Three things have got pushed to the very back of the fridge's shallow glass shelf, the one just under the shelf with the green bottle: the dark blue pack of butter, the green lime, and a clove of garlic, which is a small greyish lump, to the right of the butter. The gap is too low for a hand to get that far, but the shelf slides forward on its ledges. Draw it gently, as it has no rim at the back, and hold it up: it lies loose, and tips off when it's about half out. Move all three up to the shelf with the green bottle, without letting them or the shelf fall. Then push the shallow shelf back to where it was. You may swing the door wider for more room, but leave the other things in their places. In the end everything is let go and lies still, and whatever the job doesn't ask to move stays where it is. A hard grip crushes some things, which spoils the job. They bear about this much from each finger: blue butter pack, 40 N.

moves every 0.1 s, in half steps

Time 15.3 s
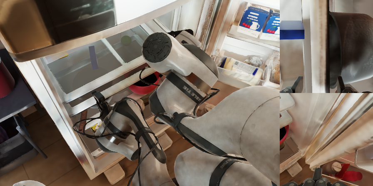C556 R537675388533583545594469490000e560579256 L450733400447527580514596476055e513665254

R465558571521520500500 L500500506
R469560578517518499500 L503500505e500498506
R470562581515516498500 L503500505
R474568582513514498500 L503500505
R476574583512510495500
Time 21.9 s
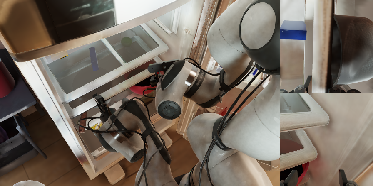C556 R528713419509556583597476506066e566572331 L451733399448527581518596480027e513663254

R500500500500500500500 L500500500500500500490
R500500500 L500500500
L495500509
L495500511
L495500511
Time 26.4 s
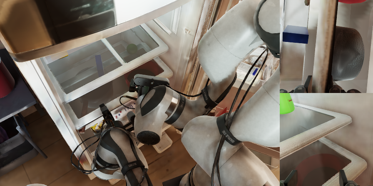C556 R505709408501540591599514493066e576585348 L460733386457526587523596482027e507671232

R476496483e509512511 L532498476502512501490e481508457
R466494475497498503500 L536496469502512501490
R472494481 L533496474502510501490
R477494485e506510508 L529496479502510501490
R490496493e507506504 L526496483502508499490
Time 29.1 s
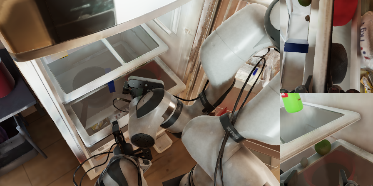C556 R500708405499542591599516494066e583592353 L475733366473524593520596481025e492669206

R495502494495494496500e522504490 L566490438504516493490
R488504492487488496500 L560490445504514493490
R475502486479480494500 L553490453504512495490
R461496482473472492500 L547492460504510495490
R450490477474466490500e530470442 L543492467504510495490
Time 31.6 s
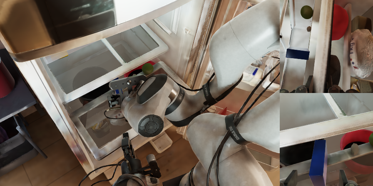C556 R480709390472564572594505533066e587586343 L486732354483522596522596482024e480666194

L503498505
R504502501 L503498505
R504504499 L503498505
R502502499 L503498505
L503498505
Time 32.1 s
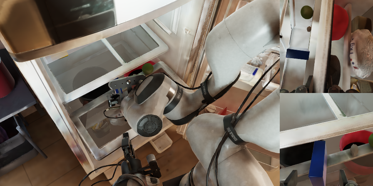C556 R480709391472564572595505532066e583583342 L486732354483522596522596482024e480666194

L501498504
L501498504
L499500504
L499500504
R491524510496500499500 L499500504
R484542518494498498500 L499500504
R478550525495496496500 L499500504
R476544533499496498500 L499500504
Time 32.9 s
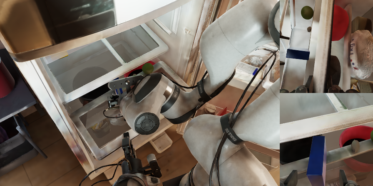C556 R480713392474566570595504532066e580585346 L486731355483522596522596482024e480666194

R477534535502496499500
R482526532504498499500e463514535
R487522530507498498500e469512528
R491518524507498498500
R494514521507500498500
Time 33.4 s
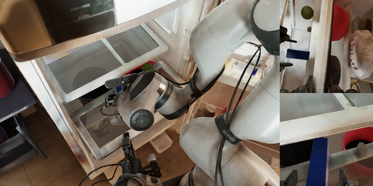C556 R477718397474566570595502533066e574587353 L486731355483522596522596482024e480666194

R496512520507500498500
R496514520507498498500
R494514519507498498500
R496512515505498497500
R497510510
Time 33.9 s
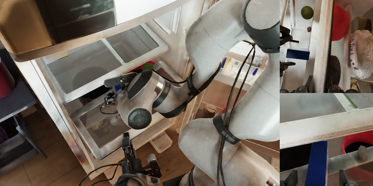C556 R476720400475566571595501533066e571588354 L486731355483522596522596482024e480666194

R498508506
R501508504
R501508502e498506508
R501508502e498506508
R499506502
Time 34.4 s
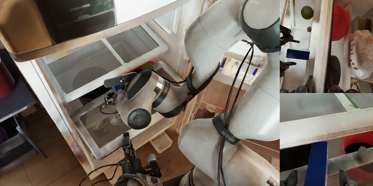C556 R476720400475565572594500533066e571588355 L486731355483522596522596482024e480666194

hold
hold
R500500500502500501460
R502500501500500500460
R502500499500500500460
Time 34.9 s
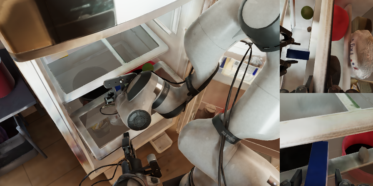C556 R476721401475564572594499533049e571589356 L486731355483522596522596482024e480666194

R502500499500500500460
R501500498500500500465
R501500498500500500474
R501500498500500500484
R501500498500500500487
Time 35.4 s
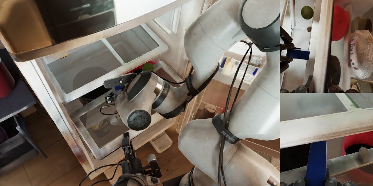C556 R476721401475564572594499533023e571589356 L486731355483522596522596482024e480666194

R501500498500500500487
R501500498500500500487
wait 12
R503488490499498502490
R507476483499496504490
R530474467494494500490
R557474461490490497490
R586472469490490493490 L497500503
R602470480491488487490e534430377 L494500505
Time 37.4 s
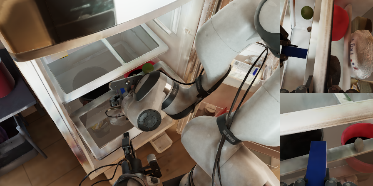C556 R480719394472568568593503536023e576585349 L486731355483522596522596482024e480666194

R601468490492488485490e530436377 L494500505
R594456505496488486490 L492500506
R585442516501488490490 L492500506
R574434524502488492490 L490500507
R566422532506490495490 L490500507
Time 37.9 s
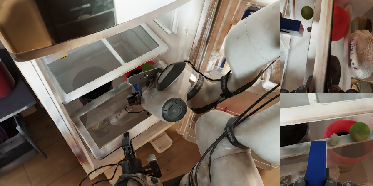C556 R498711393472572563592500540023e585577327 L486731355483522596522596482024e480666194

R558412536508490500490 L487502509
R549406539512490503490 L487502509
R541398545515492506490 L485502510
R537390551518494509490 L485502510
R532388553520494510490 L482502511
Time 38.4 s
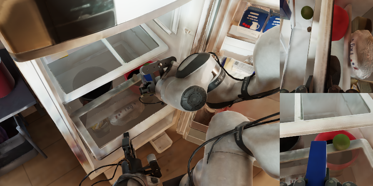C556 R508700398470570565591500542023e592577311 L486731355483522596522596482024e480666194

R519394570522496511490 L482502511
R506400587524498509490 L482502511
R494408598525500507490 L482502511
R482422611524502505490 L482502511
R473436619520506504490 L485500510
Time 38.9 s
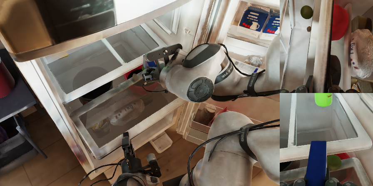C556 R509690406469563571591500541023e597579307 L486731355483522596521596482024e481666194

R465448625518508503490 L487500509e508502507
R472456604514508502490e487504565 L490500505
R472466604510510501490e469496570 L494498500
R472474609506512500490 L496498499
R470478618504516499490 L497498495
